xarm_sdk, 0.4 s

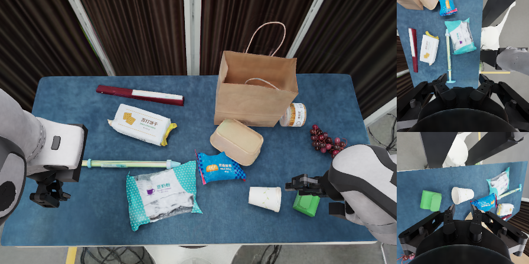R 330 -285 146, 8 46 -89, 16 87 46, 43. L 328 252 316, 0 2 -100, -100 1 0, 85. Camera 190 -12 869, 39 -1 -92, 0 -100 1
right.set_servo_cartesian([330.0, -285.2, 145.8, 152.3, 0.0, 169.6])
right.set_gripper_position(429)
left.set_servo_cartesian([328.0, 251.9, 316.1, 179.9, 0.9, -90.7])
left.set_gripper_position(850)

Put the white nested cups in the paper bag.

right.set_servo_cartesian([318.4, -276.4, 126.3, 150.7, 0.0, 169.8])
right.set_gripper_position(430)
